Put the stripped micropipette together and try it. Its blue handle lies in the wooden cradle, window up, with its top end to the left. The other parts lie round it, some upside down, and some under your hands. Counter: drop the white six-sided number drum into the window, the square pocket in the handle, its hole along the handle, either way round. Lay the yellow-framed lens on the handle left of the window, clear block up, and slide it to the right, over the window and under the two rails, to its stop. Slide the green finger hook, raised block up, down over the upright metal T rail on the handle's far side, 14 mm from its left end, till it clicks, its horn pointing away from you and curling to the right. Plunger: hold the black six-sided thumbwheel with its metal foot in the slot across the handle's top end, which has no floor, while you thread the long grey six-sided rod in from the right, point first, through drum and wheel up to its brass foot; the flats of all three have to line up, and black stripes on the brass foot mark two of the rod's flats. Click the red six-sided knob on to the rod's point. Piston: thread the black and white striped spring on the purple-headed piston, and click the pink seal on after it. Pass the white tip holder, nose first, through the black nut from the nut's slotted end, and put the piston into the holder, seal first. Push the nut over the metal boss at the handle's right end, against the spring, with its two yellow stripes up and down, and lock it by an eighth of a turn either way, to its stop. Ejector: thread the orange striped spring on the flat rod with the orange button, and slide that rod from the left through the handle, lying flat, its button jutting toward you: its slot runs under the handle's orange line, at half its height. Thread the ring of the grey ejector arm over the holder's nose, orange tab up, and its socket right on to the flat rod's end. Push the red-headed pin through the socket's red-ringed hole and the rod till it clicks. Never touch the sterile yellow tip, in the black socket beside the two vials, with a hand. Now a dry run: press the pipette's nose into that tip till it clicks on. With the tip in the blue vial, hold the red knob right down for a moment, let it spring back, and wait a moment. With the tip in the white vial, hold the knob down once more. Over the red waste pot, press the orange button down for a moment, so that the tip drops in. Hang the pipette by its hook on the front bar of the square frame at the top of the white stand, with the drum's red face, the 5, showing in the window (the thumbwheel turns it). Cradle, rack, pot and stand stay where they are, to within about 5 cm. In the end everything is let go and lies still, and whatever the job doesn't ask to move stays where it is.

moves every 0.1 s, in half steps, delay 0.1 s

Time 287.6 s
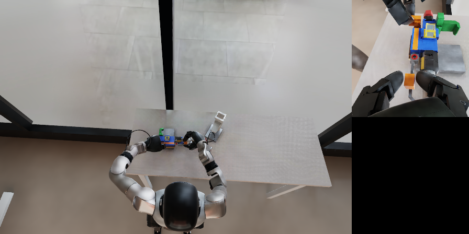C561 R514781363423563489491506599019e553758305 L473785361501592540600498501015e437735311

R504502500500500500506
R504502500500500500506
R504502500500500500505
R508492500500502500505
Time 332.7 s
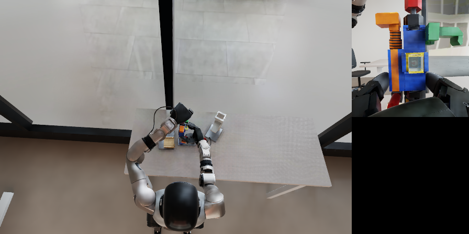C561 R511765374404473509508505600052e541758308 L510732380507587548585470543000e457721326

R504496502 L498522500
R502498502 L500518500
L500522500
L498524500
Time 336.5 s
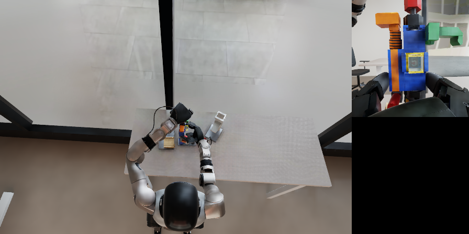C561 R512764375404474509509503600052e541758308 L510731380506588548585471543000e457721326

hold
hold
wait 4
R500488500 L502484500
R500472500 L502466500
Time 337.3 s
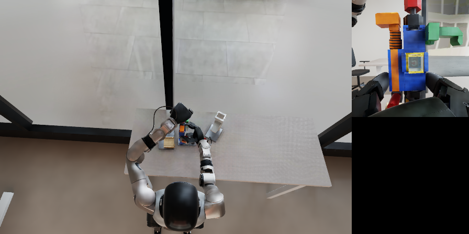C561 R512764375404474509509503600052e541758308 L510730380506587548585471543000e458720326

R500450500 L500450500
R500438500 L498446500
R500444500 L500458500
R500460500 L500474500
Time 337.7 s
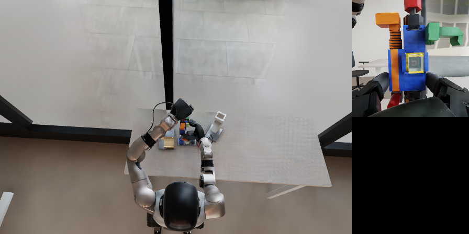C561 R512755375404474510509503600052e541759307 L510719380506586550585470542000e459715326

R510478499 L510490499
R520484501 L520496499
R528488500 L526502499
R528492498 L524504501
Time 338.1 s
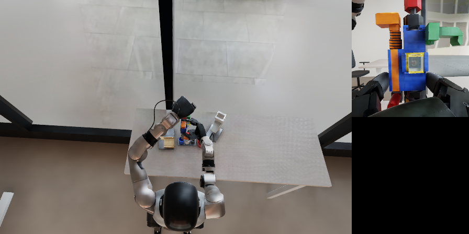C561 R514753375404475510509504600052e542759307 L513717380507587549586470542000e462713326

R528492498 L520506501
R524494499 L516506503
R516496501 L510506503
R514502501 L506512504
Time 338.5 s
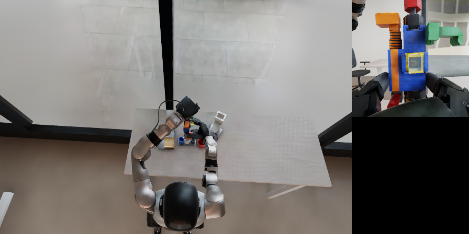C561 R518752374404475509509503600052e544759307 L517717379508587548585469542000e465713326

R512508501 L506518502
R514510501 L508520502
R516510501 L508522502
R512506501 L504518502
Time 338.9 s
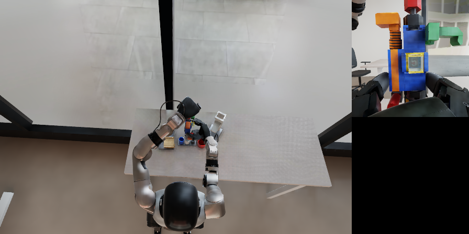C561 R519754374404475509508504600052e545759307 L519718379507587548585469543000e466713327

R508502500 L500514502
R506498500 L500512502
R506498500 L500510502
R504496502 L498510502
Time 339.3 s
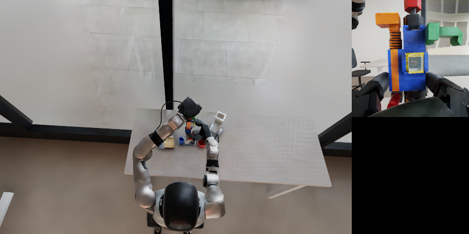C561 R520755374404475509508504600052e545759307 L519719379507587548585469543000e466713327

R504496502 L498508502
R504496502 L498506502
hold
hold
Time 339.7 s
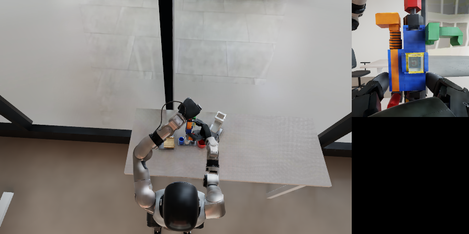C561 R521755374404474509509504600052e545759307 L519720380506587548585471543000e466714327

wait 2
R502508500 L502512500
R502520500 L502524500
R502530500 L500532500
R500536500 L502532500
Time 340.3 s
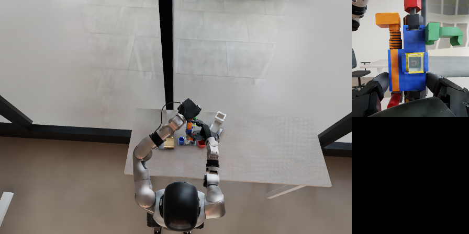C561 R521756374404474509509504600052e545759307 L519723380506588547585471543000e466715327

R500538500 L500528500
R498536500 L500526502
R498528500 L500520500
R498522500 L500512500
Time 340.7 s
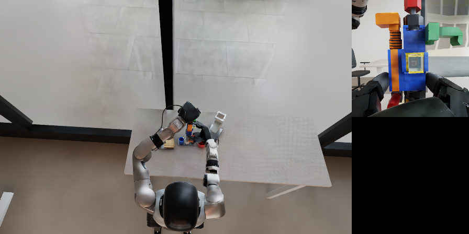C561 R521762374404473510509504600052e545758307 L519729380506588547585471543000e465719327

R496512500 L502510498
R498506500 L500510500
L500512500
L500512500
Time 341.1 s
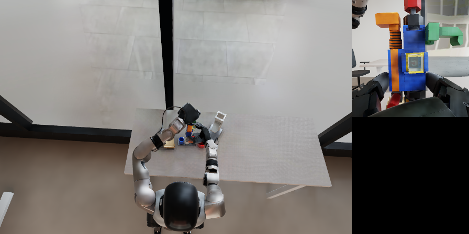C561 R521764374404473510509504600052e545758308 L519732380506588548585471543000e465720327

L500514500
L500516500
L500514498
L502514498
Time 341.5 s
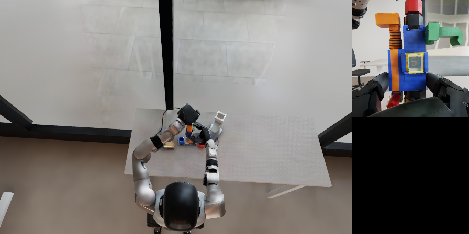C561 R521765374404474510509504600052e545758308 L519734380506587548585470543000e465722327

L502516498
L502512498
L502508498
L502508498
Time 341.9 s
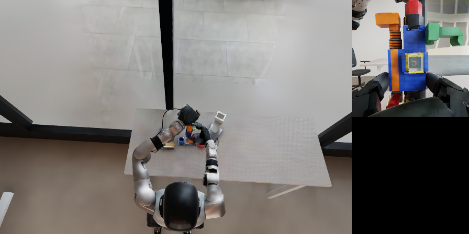C561 R521765374404474510509505600052e545758308 L519735380506587549585469543000e464723327

L502508498
L502508496
L502508496
L502508496
L500506498
L500506498
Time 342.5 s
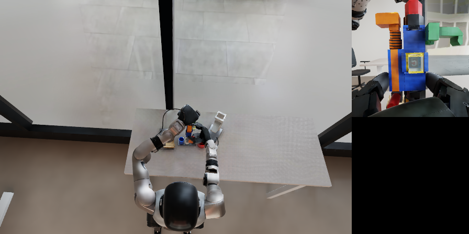C561 R521765374404474510509505599052e545758308 L519735380506587549585469543000e464722327

L500506498
L500506498
L500504498
L500504500
hold
L498496500498500498500
L498488502
L498480502
L498474502
L500468502
L498464502
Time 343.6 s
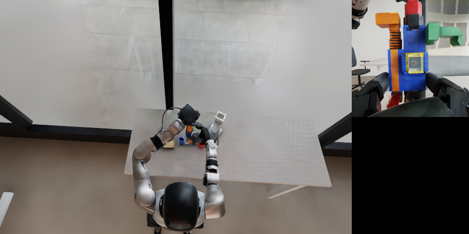C561 R521764374404474509509503600052e545758308 L519734380505588547586472543000e465721327

R500490498 L500450498504502498500
R500480498 L504438492508504502500
R502462498 L501420490510506501500
R502456498494502500490 L501410490510506501500
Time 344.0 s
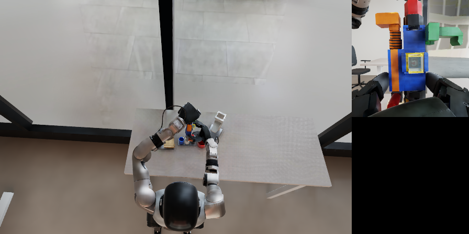C561 R521759375404474508508501600052e545758308 L519729379504588547587474542000e465718327

R504464496494502502490 L501418490510508499500
R508478498492504500490 L502432492510506499500
R520496497492506500490 L511454489508510500500
R532506496492508500490 L523464487508512502500
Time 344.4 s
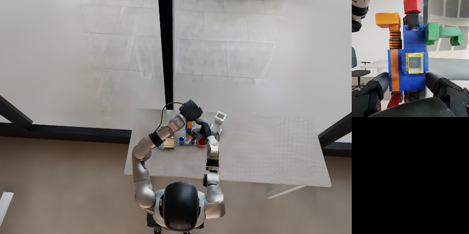C561 R520751374404473508508500600052e546758307 L520719377503587550590476536000e466713327

R552512495492512500490 L541472484510516499500
R564514492492516500490 L555474481510520499500
R570514492494516500490 L559476483512520499500
R570516490494516500490 L559476485512520499500
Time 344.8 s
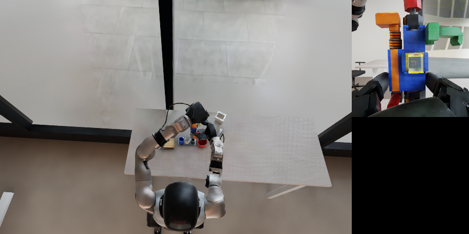C561 R528750374405474514514500599052e549759305 L528718373506586551595479525000e471711326

R572516492492516502490 L557482489512520499500
R574516490492516502490 L556486493512518499500
R560518493492514502490 L540492496512516499500
R546522493492510500490 L526494499512512499500
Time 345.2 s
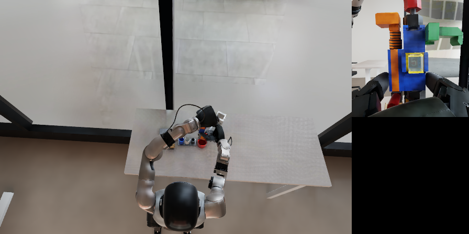C561 R539750373406473521522500598052e552760303 L539720369511585552598481510000e478710326

R528530494492506500490 L512502499512510499500
R520536497492504500490 L506508500512508499500
R514548497492504500490 L500520500512508499500
R512552497492504500490 L498520502512506499500
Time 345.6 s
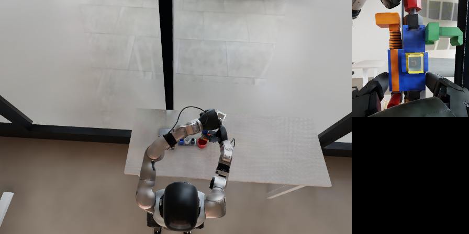C561 R542752372407473523524500597052e554760303 L541726368513583554599484501000e480712326

R512548497492504500490 L498510504510502497500
R512542497492504498490 L498506506510502497500
R512538497492504498490 L498504506510502497500
R512536497492504498490 L498502506508502498500
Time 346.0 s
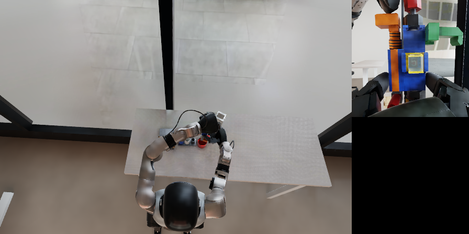C561 R542756372407473523524501597052e553760302 L541730368513582556599485498000e478715327

R510534497494504500490 L498500506508502498500
R510528497494504500490 L498496506506500498500
R510526497494504500490 L498496506508502498500
R512524497494504498490 L496498506508502498500
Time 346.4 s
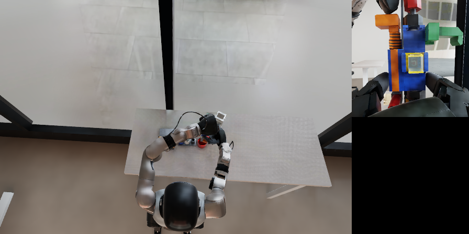C561 R542759372407472523524501597052e553760302 L541733368513581557599486496000e478716327

R512524497494504498490 L496500506508504498500
R510520495494504498490 L498496504506502498500
R510516497494504498490 L496492506
R510512497 L496490506
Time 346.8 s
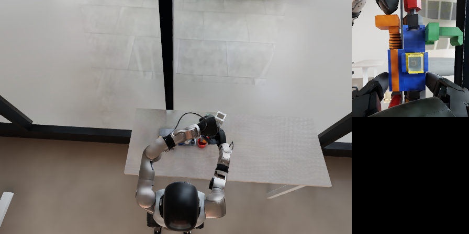C561 R542760372407473524524502597052e553760302 L541735368515580558599487494000e477717327

R510514497 L496486506
R510514497 L496486506
R510512497 L496486506
R508510498 L498486506
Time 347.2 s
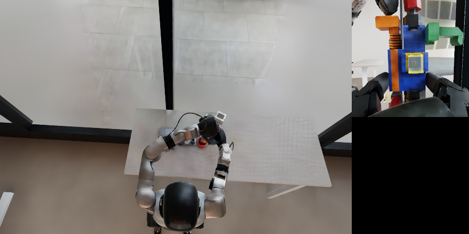C561 R543760372407473525525502597052e553761302 L541735368514580558599487493000e477717327

R504508498 L500488504
R502506500 L500488504
L502490502
L502492500
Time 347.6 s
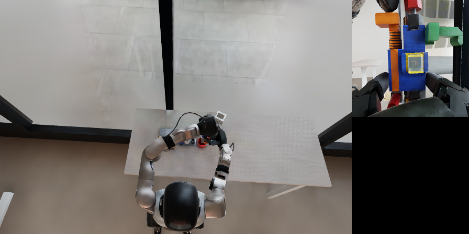C561 R543761372407474526526503597052e553761302 L541734368515579559599486494000e477717327

L502496500
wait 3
L498504498
L496510498
L498516498
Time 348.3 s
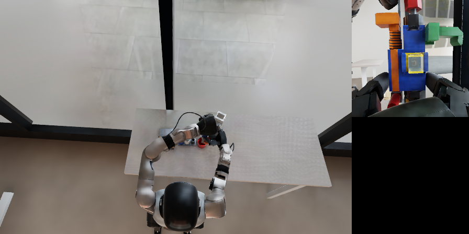C561 R543762372407474526526504596052e553761302 L541734368515579560599485494000e476717327

L498520498
L498522500
L500524498
L498518500
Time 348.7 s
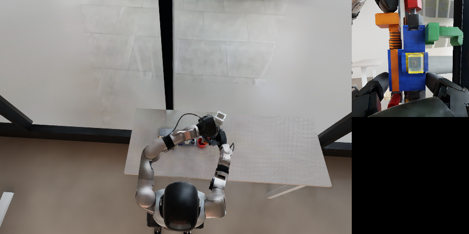C561 R543762372407474526526504596052e553761302 L541736368516579560599485494000e476718327

L500520498
L500524498
L500524498
L500522498
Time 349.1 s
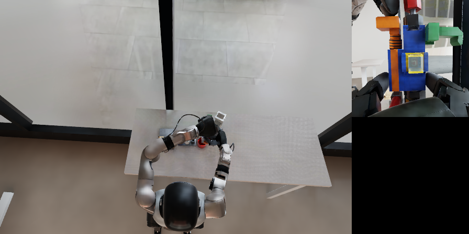C561 R543762372407474526526504596052e553761302 L541738368516578560599485494000e476719328

L500514498
L500512498
L500512496
L500512496
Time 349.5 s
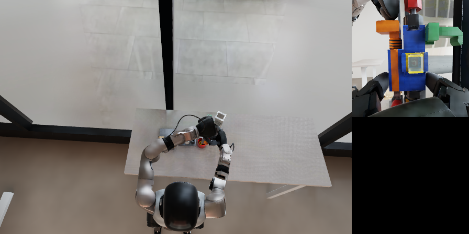C561 R543762372407474526526504596052e553761302 L541738368516578560599485494000e476720328

L500508498
L500508498
L500506498
L500506498
L500506498
L500506498
L500504498
L500504498
L500504498
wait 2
L500494500
L500486500
L500474500
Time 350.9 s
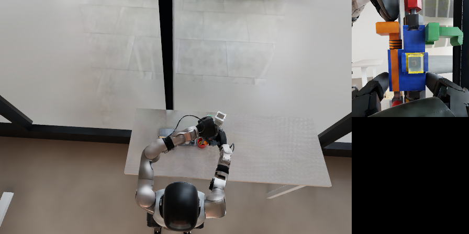C561 R543762372407474526526504596052e553761302 L541739368515578560599485494000e476720328

L500464500
L479458491493494490500
L459454482489486483500
L442464473487482477500
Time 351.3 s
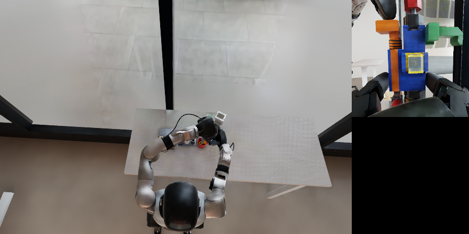C561 R543761372407474526526503597052e553761302 L536736367512582556599487498000e472719327

L438478467485480477500
L444482471489484479500
R510492499496506502490 L446484473489482477500
R520480501492512504490 L441490477489480477500
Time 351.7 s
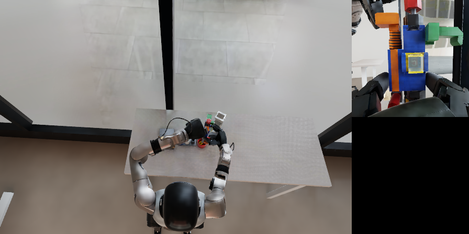C561 R543761372407474526526503596052e553761302 L526738362513586549597480510000e460723326

R524474499492514504490 L443492479489482477500
R534500500488518505490 L443494481491482476500
R544526504486522507490 L441498481491480476500
R546538503484524507490 L443498485491480478500
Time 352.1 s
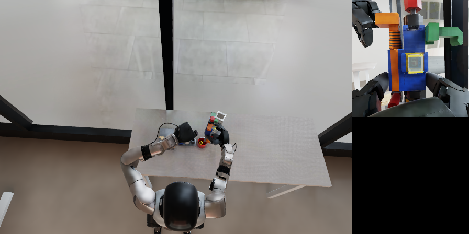C561 R548758373410473535535507593052e554761301 L514742358516590540593473524000e449728322

R541536512486522505490 L443498485491480478500
R535528518488518505490 L439502487491480478500
R527524521490514503490 L441502487493480480500
R517514511494510500490 L443502489493480480500
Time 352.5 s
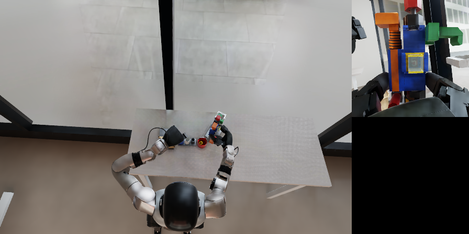C561 R554763375417473548546516588052e554761301 L503748354519593531587469539000e440731314

R506510504 L439506489491480478500e459512446
R502506500 L441506491493480480500e463508446
R500506500 L443506491493482480500
R498506500 L441506491495480482500
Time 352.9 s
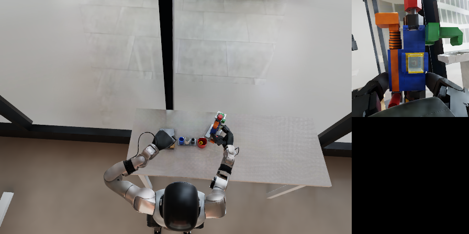C561 R556764376419473552549518586052e554760302 L492753350524594523578467553000e432734305

R498504500 L441510491493480484500
L441510491493480482500
L439512491491480482500
L442512495493482484500
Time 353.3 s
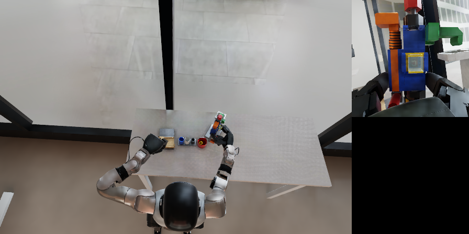C561 R556764376419474552549518585052e554760302 L481759347530594517568467565000e427731295

L440512497493480484500
L436516496491478482500
L438516495491480484500
L442514497493480486500
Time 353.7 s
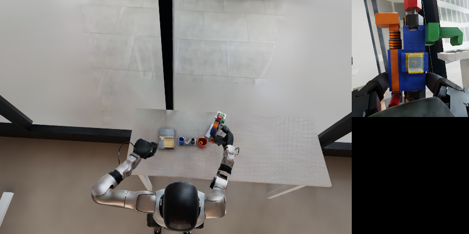C561 R556764376419474552549518585052e554760302 L469766343537592510555469577000e425725288

L444512499493482488500
L448512501493482490500
L456508502496486492500
L466504504498488496500
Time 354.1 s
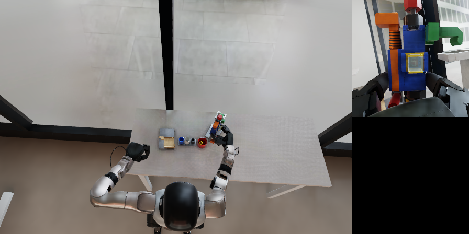C561 R556764376419474552549518585052e554760302 L462769341543590507547471583000e425723286

L470502504500490498500
L472502504500490498500
L472502504500490498500
L472502506500490500500
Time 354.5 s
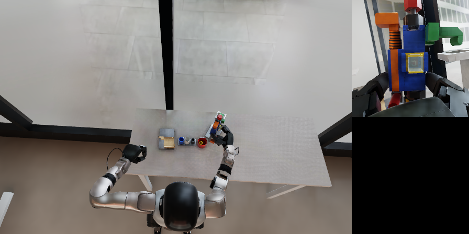C561 R556764376419474552549518585052e554760302 L458771340546589506543472586000e424722285

L474500505500492500500
L474500505500492502500
L474500503500492500500
L478498505502492502500
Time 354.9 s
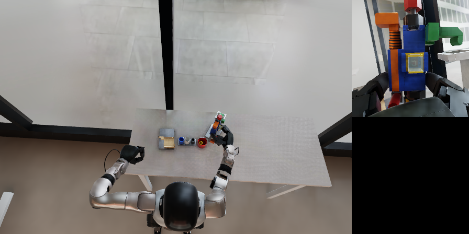C561 R556764376418474552549518585052e554760302 L455772339547588505540474588000e424722284

L484496507502494502500
L488494509504496504500
L488494509504496504500
L488494509504496504500
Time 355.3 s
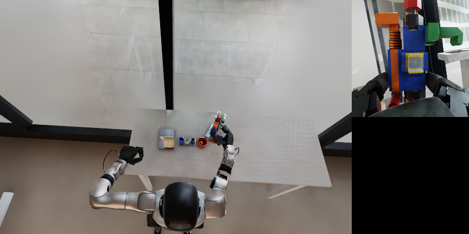C561 R556764376418474552549518585052e554760302 L455772339548588505539474588000e424722284

L488494509504496504500
L492494506
L494496506
L496498504
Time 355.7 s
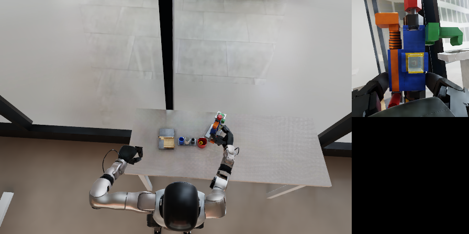C561 R556764376418474552549518585052e554760302 L454772340547588506538473589000e424722284

hold
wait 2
R500508500
R498516502498498502490
R500524500
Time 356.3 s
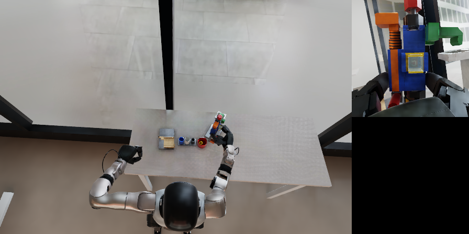C561 R556765376418474552548518586052e554760302 L453772340546588507538473589000e424721284

R502526500500500500490
R504518498
R504514498504502496490
R506514498506502496490
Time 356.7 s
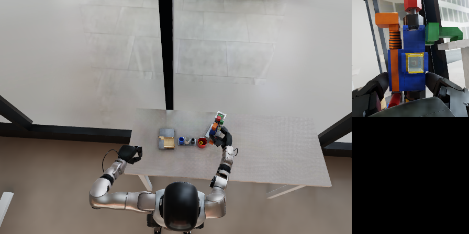C561 R555768376418473551548517586052e554759303 L453772340546588507538473589000e424722284

R504514498
R504514496504502498490
R506512496508502496490
R504514494508502494490
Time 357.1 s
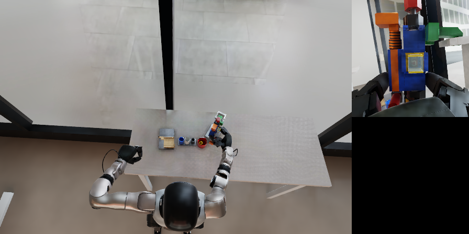C561 R555770376418473550548514587052e554759304 L453772340546588507538473589000e424722284

R504516494508502494490
R504510496506502496490
R504510498
R504504498
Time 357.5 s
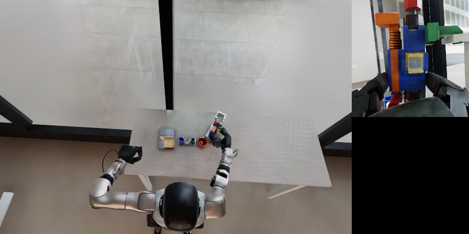C561 R555772375417473549549510587052e554758304 L453772340546588507538473589000e424722284

R504502498
R504502500
R504504498
R504506498
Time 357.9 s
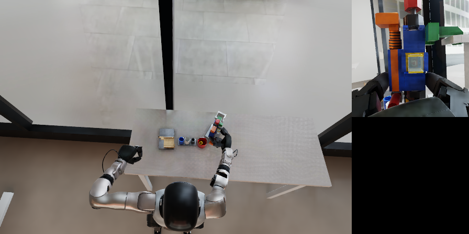C561 R555772375417473549548509587052e554758304 L453772340546588507538473589000e424722284

hold
hold
hold
hold
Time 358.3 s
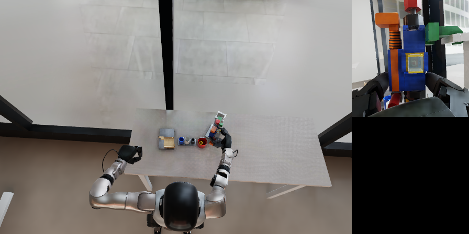C561 R555772375417474549549509587052e554758304 L453772340546588507538473589000e424722284

hold
R500500500500500500523
R500500500498500500523
R500502500498500500515
R498506500496498502511
